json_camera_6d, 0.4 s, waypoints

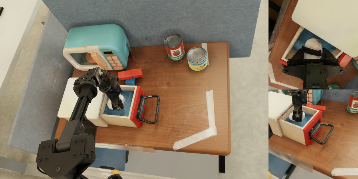R -57 36 786, 28 46 84, -37 -76 54, 45. Camera 744, -29 -45 -85
{"arm": {"position": [-0.057, 0.036, 0.786], "rotation": [-0.885, 0.464, 0.048, -0.370, -0.759, 0.535], "gripper": 0.045}}

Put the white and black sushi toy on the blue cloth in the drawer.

{"arm": {"position": [-0.054, 0.041, 0.796], "rotation": [-0.879, 0.473, 0.054, -0.375, -0.758, 0.533], "gripper": 0.040}}
